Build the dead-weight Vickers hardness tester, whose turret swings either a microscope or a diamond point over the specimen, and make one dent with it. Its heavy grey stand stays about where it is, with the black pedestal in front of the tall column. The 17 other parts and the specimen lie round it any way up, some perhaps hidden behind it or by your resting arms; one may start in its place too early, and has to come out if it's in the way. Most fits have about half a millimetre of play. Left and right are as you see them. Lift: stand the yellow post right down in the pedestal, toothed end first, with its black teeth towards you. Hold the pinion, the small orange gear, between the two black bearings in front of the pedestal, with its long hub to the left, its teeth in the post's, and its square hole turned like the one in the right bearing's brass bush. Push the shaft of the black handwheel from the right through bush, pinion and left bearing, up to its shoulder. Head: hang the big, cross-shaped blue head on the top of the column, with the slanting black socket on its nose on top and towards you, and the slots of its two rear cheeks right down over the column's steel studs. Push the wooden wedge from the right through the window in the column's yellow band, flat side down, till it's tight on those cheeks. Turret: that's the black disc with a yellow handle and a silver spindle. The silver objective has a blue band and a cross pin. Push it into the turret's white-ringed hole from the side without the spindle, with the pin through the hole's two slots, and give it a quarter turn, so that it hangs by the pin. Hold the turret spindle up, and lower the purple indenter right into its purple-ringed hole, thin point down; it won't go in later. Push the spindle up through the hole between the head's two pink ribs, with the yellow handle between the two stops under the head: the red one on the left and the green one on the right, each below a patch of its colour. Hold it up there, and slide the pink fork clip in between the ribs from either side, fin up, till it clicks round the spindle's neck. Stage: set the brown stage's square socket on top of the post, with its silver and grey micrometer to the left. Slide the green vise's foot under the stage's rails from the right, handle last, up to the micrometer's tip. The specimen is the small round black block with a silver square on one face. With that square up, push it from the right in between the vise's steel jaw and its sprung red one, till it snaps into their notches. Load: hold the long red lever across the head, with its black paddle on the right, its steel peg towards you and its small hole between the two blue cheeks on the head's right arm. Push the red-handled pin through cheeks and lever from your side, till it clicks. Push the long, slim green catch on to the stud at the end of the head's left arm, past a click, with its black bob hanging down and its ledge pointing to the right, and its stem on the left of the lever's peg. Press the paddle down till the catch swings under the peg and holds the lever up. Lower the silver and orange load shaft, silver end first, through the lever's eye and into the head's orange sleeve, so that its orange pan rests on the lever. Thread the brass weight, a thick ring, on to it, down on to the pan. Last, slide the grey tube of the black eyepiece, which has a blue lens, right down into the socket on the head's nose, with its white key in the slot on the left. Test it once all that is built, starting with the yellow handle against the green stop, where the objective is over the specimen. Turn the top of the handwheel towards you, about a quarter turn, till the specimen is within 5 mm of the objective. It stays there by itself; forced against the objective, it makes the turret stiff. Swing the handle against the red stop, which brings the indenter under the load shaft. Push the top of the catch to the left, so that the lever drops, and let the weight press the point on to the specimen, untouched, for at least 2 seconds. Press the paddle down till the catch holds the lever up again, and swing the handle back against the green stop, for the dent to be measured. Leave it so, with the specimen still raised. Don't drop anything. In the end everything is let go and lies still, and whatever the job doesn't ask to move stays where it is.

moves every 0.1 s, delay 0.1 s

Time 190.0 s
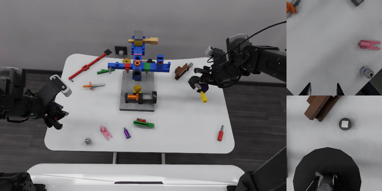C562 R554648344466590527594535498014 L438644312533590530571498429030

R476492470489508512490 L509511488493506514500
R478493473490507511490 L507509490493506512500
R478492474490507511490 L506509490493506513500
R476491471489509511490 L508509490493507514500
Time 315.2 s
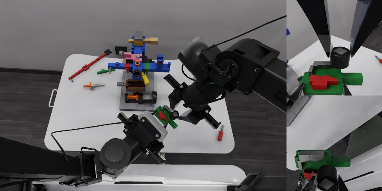C562 R522621300472596500569520430023 L514626300567520572570518430044

R497503500
R497503500
R497503500
R498502500
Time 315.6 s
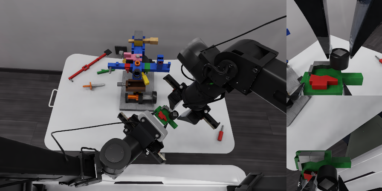C562 R522622300472596499569520430023 L514626300567520572570518430044

hold
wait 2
R499501500
R499502500
R499505499
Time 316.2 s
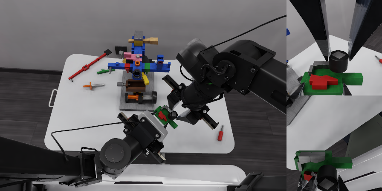C562 R522622300472596499569520430023 L514626300567520572570518430044

R498506500
R498505500
R498504501
R497503502
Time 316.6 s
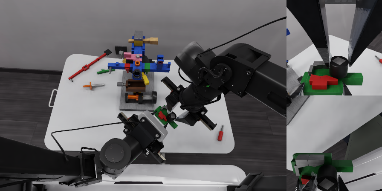C562 R521624300472596499569519430023 L514626300567520572570518430044

R497501503
R495499505
R494497507 L500500499
R494497507 L501500499
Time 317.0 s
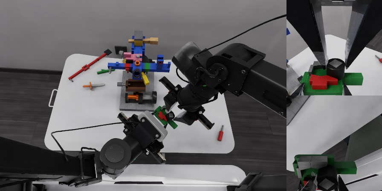C562 R520625301472596498569519430023 L514626300566520572570518431044

R494496507502501501490 L502500498
R493496507 L502500498499502500490
R491495509502500502490 L503500497
R492495508502500503490 L504501496499503501490
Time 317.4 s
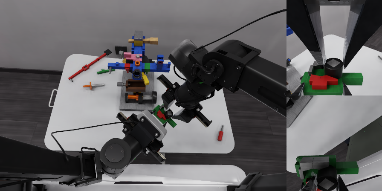C562 R519625302473596498569518430023 L513626302565520574571518433044

R491495508503500503490 L505501494499504501490
R489494510503500504490 L506501493499505500490
R489494510503500504490 L506501493499505500490
R490494509504500504490 L507500492500505500490
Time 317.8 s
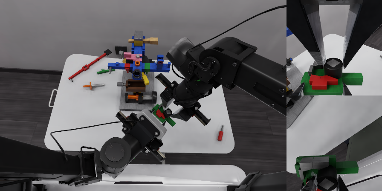C562 R518625303474597497569516430023 L513626302564520574572519433044

R490494509504500505490 L507500492500505500490
R490494509504500505490 L506500493499505499490
R490494510505500505490 L506500494499504499490
R490493511505500505490 L505500494500504499490
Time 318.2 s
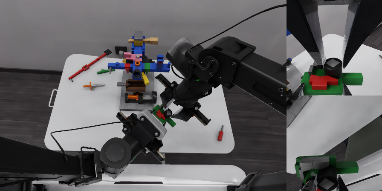C562 R519625302474597496569516430023 L513626301565520573571519432044

R490494510505500505490 L505500495500503500490
R493495509504501503490 L504500495500503500490
R496497505502501502490
R496498505502500502490
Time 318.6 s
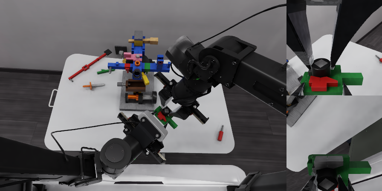C562 R517624303472596498569519430023 L514626300567520572570518431044

R496498505502500502490
R496498505502500502490
R496498505502500502490
R496497505502500502490
R496498505502500502490
R496498505
R496498505
R496498504
R498499502501500501504 L501500500
R501500500500500500500 L500500500
R501500501500500500522
R500500501500500500522
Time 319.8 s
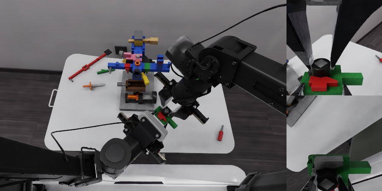C562 R517624304472596499569519430030 L514626300567520571569518430044

R501500499500500500514
R503501497 L497500503
R503502497 L497500503
R503502497 L497500503
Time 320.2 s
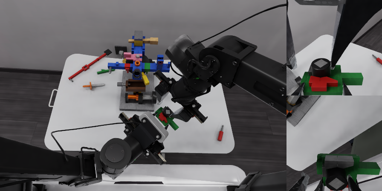C562 R516623304470595500568521430045 L515626300568520570568518429044

R503502497 L497500503
R505496497 L497500503
R506491497 L498500503
R508485497 L498500503
R510481496 L497501503
R511481496498501500500 L502506508496492497490
R513485494496503500500 L506509515492486493490
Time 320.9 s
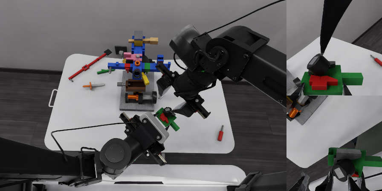C562 R516617307467594503567525430045 L516626298570520568566517427044

R518487494494507504495 L505507522490481490490
R520486496493511508495 L504503523490480489490
R522489496492514510495 L504498521490481489490
R520494494490514510500 L504494519490481490490
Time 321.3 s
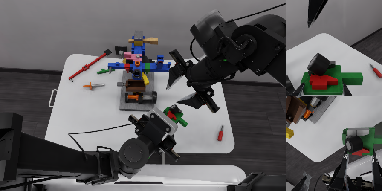C562 R521608310456589508553534422040 L523628303562522575577499437044

R520499492489515510500 L500491517492483492490
R519501491488515510500 L495492514494485495490
R518504490487515510495 L492493513496486497490
R517506489486515510495 L491491513497487497490
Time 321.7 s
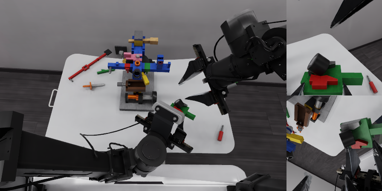C562 R528607311444582511532534412037 L526625305555524580583488446044

R517508488486515510495 L490492511498489498490
R516508487486515511500 L489495510500491499490
R514510486485515511500 L489498509501492500490
R512510486485514511500 L490497509501493500490
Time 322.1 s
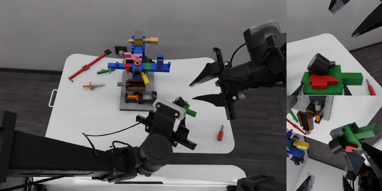C562 R533608310436576515512529405032 L526624306553525581585485449044

R511511485485514512500 L490497509501493500490
R511511485485514513500 L490498509501493500490
R509512485485514513494 L492497507501494500490
R508512485485514513494 L495498505501496500490
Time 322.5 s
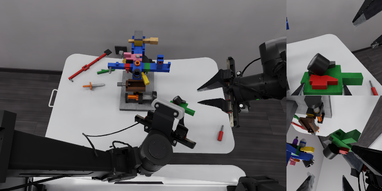C562 R538611309428566520488517402030 L525623307549525583587486453044

R507512485485514514500 L497499503
R506512485485513515500 L498500501
R504512485485513516500
R503511485486513516500
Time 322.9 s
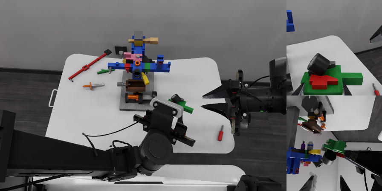C562 R542615306422556527469503405027 L524623307548525584588486454044

R502511486487513517500
R501510487488511516500
R500508489489508513500
R497507490491505510500
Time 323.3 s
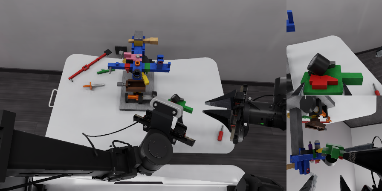C562 R543618304418546535456490411027 L524623307548524584588486455044

R494508491491504509500
R493509492491504510500
R493509492491505510500
R494508492492504509500
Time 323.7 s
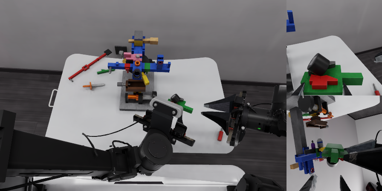C562 R543620304417541539452485414027 L524623307548524584588486455044

R496506493493502506500
R497505493493500504500
R497504492493499503500
R496504492493499503500
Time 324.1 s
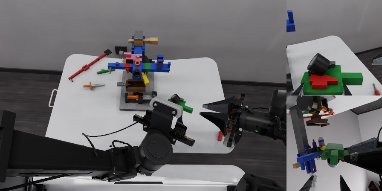C562 R542620304417538541450482415027 L524623307548524584588486455044

R497504492493499503500
R497504492493499503500
R498504493495500502500
R498502496
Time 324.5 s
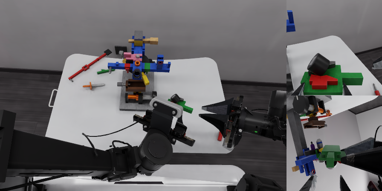C562 R541621303416538539451478416027 L524623307548524584588486455044

R499501498
hold
hold
hold
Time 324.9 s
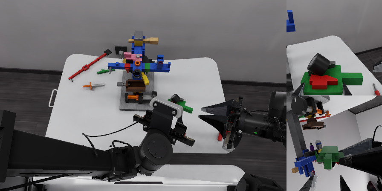C562 R541621302416538538451476416027 L524623307548524584588486455044

hold
R494503503
R489505505500499501500
R490506508
R493505509
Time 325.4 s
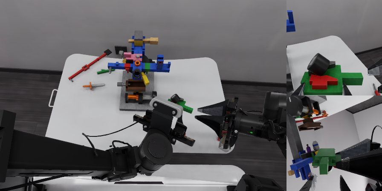C562 R538623303414536536453475415027 L524623307548524584588486455044

R495504507
R496503506
R496503506
R495504506
